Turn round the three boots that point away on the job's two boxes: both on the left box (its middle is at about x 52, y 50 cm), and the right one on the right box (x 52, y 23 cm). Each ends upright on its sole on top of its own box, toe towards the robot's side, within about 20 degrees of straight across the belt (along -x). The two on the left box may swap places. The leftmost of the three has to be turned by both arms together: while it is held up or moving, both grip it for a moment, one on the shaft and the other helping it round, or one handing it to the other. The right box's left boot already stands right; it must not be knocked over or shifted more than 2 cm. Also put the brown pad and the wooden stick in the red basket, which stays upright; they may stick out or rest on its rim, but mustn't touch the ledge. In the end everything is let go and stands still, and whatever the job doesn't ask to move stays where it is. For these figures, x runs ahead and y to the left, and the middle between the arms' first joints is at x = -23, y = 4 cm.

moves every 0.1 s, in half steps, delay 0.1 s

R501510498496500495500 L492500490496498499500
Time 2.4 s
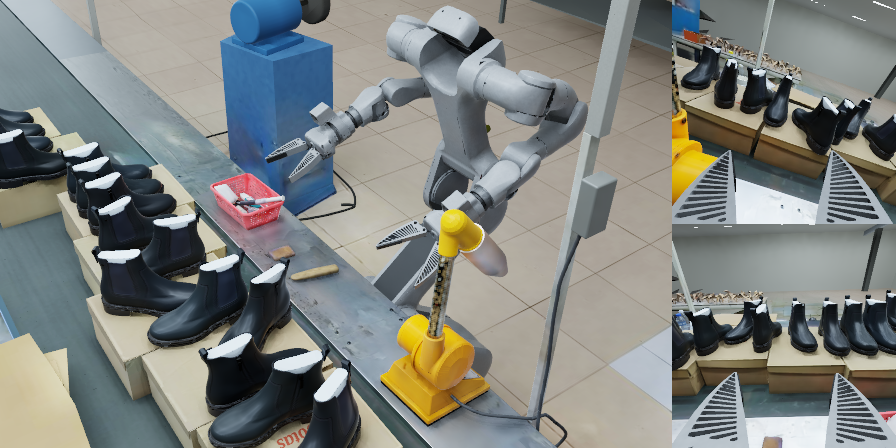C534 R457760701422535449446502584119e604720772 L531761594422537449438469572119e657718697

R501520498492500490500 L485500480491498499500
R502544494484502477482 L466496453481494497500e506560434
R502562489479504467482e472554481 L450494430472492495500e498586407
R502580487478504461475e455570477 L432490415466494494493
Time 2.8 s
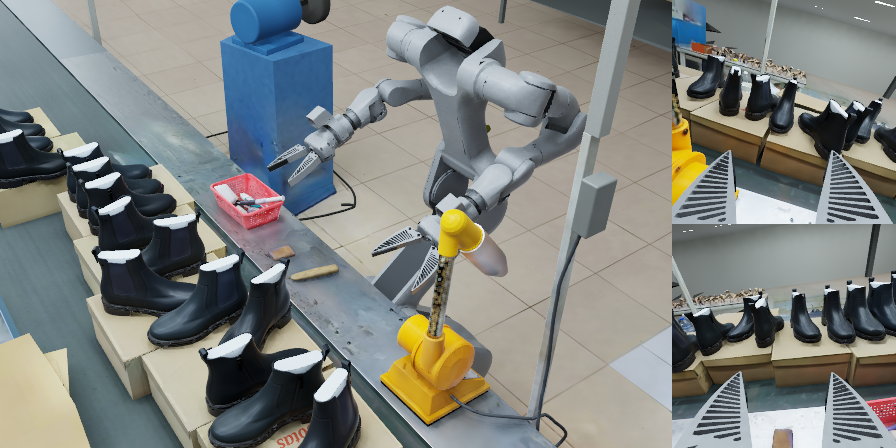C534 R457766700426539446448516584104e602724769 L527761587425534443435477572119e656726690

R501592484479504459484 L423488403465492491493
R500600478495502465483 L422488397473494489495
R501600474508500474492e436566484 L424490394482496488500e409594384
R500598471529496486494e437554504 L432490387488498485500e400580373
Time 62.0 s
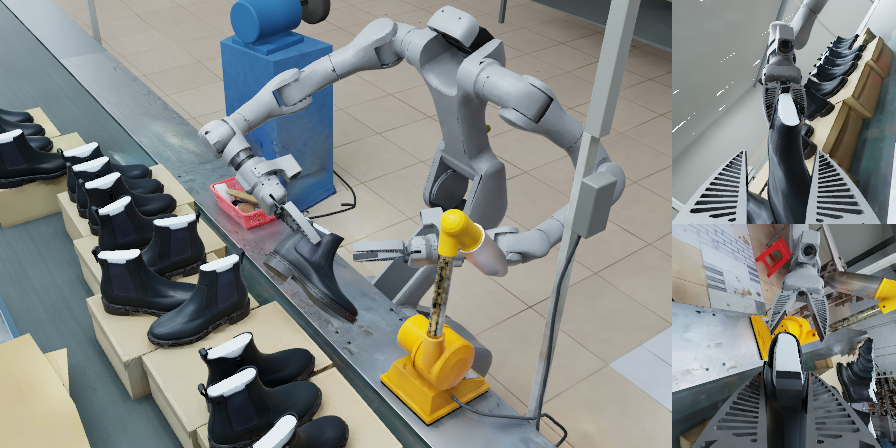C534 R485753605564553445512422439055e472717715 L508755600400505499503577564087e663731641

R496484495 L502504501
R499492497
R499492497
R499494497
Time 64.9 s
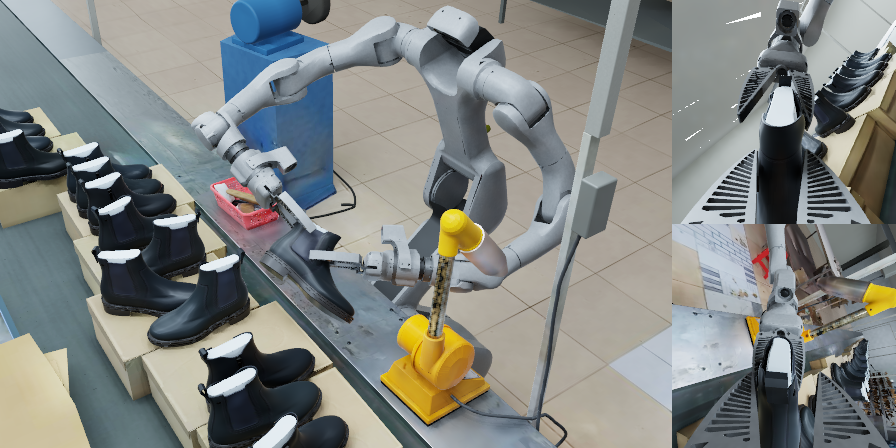C534 R482747607566550444510420441080e468710717 L483757599401489502493573568058e641748632

R438470557 L482500483509492494490
R440476554 L465504469521484487490
R446484548 L452502456528478483490
R463490538501502506500e483472525 L440504445537472481490
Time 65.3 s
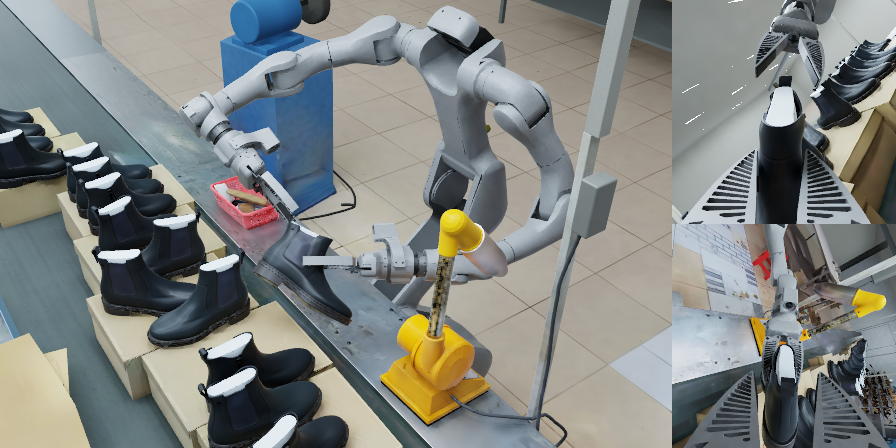C534 R472740616566550444509420440080e466706719 L478759595400497493493567574058e638750634

R471488526500502507500 L431502437539470481490
R487498515 L425500433546470482490
R493506507 L420500429546470485490
R497508505 L412500426548470489490
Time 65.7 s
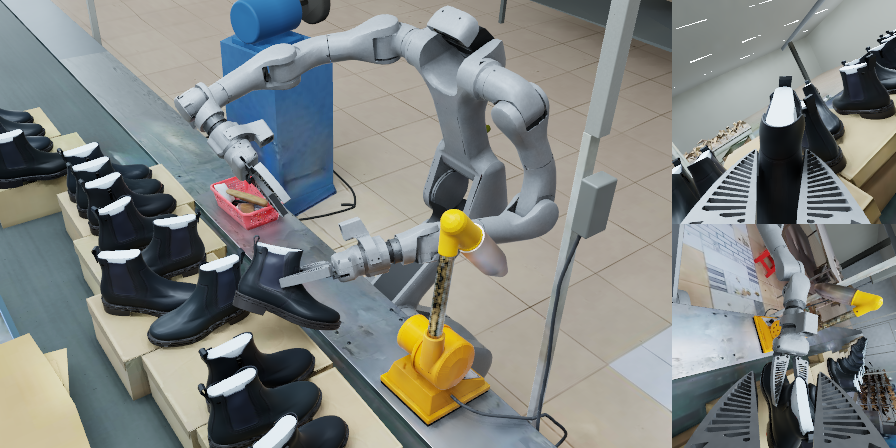C534 R468738620564551443511420441080e464703723 L464763583405517475484544589057e623757638

R497508505e494488508 L405500422552470491490
R497508505e494486508 L401506421551468493490
R492498502 L398508426546466492490
R497504501 L410506437534468492490
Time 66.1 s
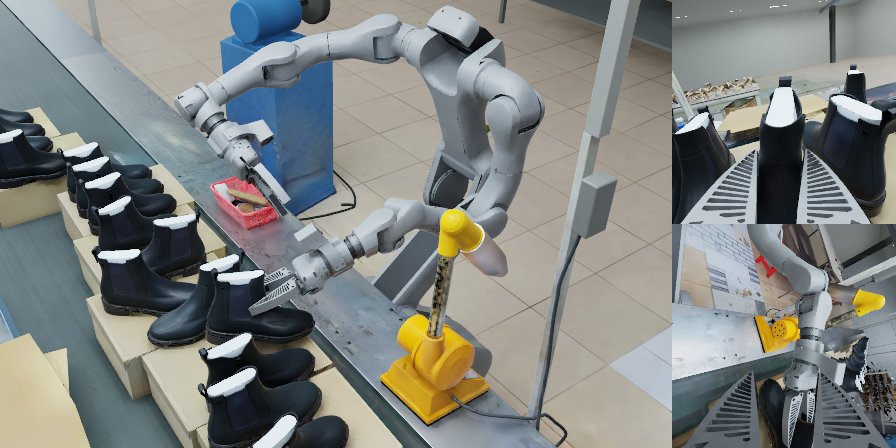C534 R468738620564552443511420440080e463702723 L447767567414535463466513593057e592759635

R499512504 L420502446524470492490
R501508503 L445500463515480496490e416462478
L461496483509490497490e454472472
L485498487504496498490
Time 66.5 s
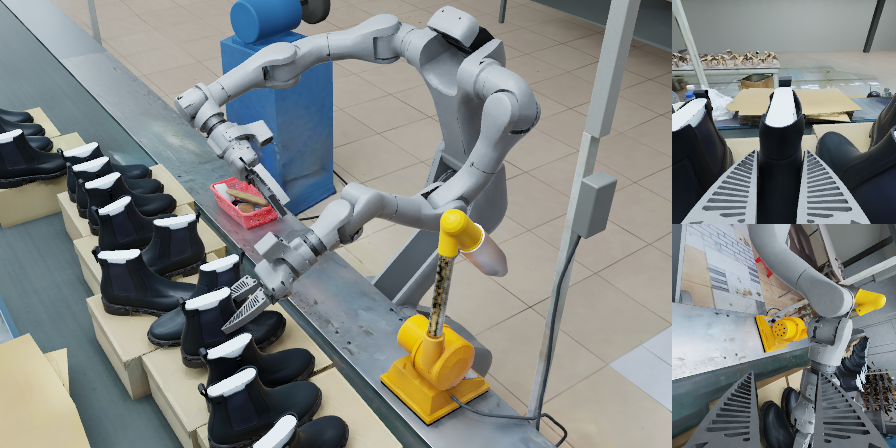C534 R468739621564552443511421440080e463702723 L434770557423546455450501586057e568752633

L492496497
hold
hold
hold
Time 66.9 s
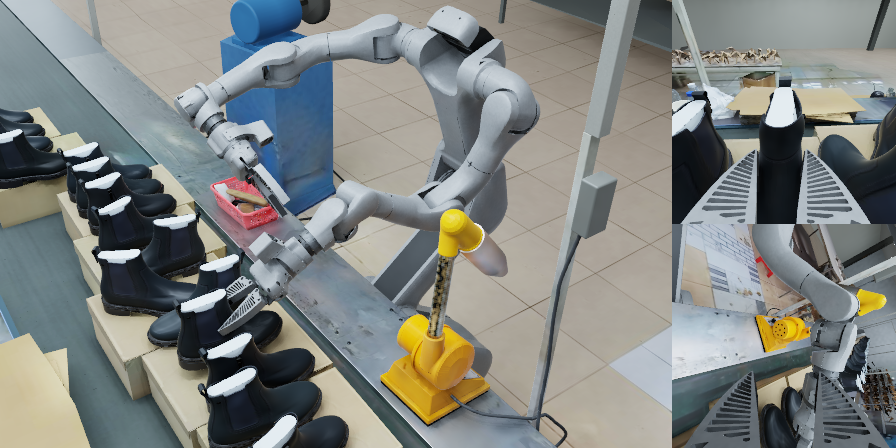C534 R468739621564552443511421440080e463702723 L433769556424547455449500586057e566751631

hold
L503506499
L506512502502500497490
L509522501
L507528500502500497490
L504524501
L499512502e513502485
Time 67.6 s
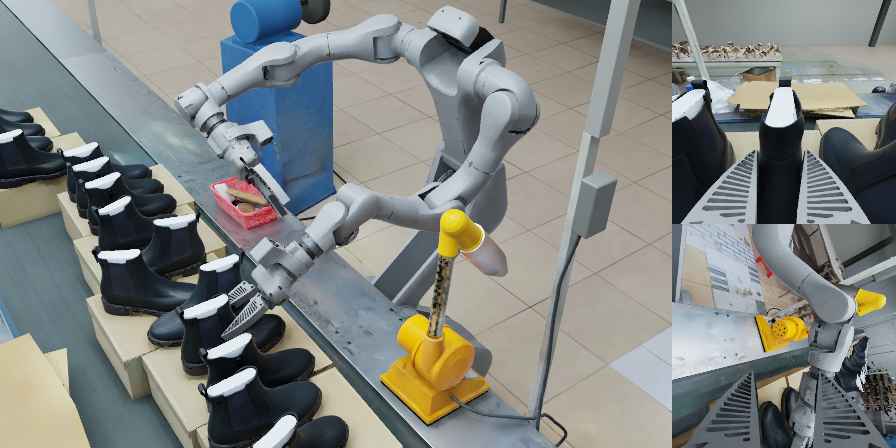C534 R468739621564552443511421440080e463702723 L434774556425550456449500586057e567751630

L499504502500500500519e512500482
L502502497498500499519
L503502499498500499518
hold
